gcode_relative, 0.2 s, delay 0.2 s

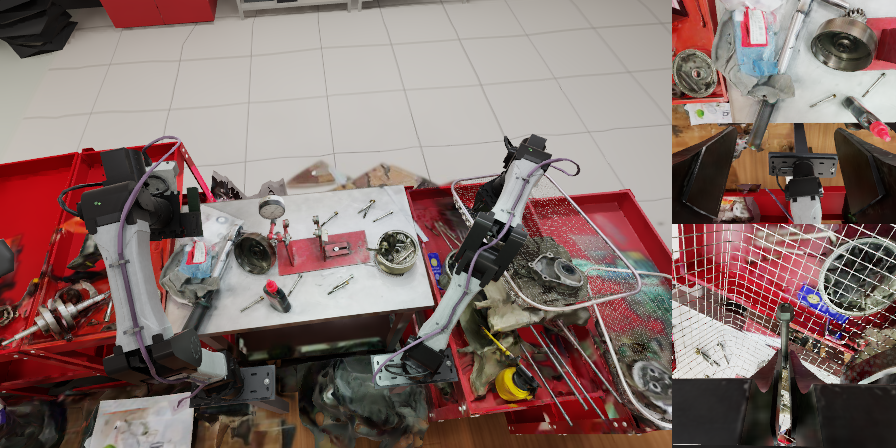R 383 -472 132, 24 -1 -97, -89 -40 -22, 5. L 281 282 308, 47 2 -88, 1 -100 -2, 87. Camera -130 -44 974, 51 -2 -86, -9 -100 -3

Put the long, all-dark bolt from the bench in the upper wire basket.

T1 G91 G1 X-0.2 Y0.1 Z-0.5 A0.0 B0.0 C0.0 S0.0
